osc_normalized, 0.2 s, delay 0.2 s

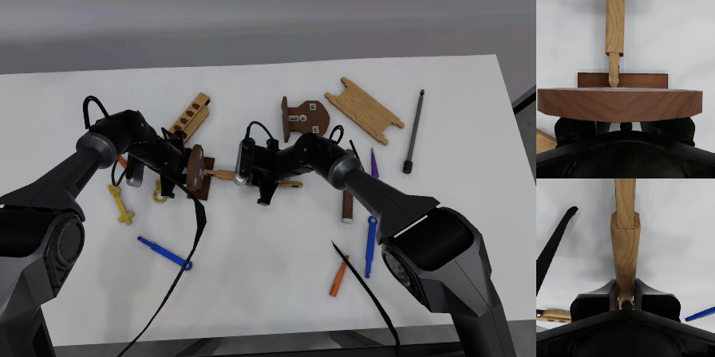R 425 52 29, 9 55 -83, -99 17 1, 18. L 435 185 28, -5 -33 -94, -99 14 0, 29. Camera 177 18 774, 31 -1 -95, -3 -100 0

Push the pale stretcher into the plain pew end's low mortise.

[0.007, 0.031, -0.003, -0.008, 0.006, 0.002, 0.94, 0.004, 0.002, 0.000, 0.000, 0.000, 0.000, 0.43]
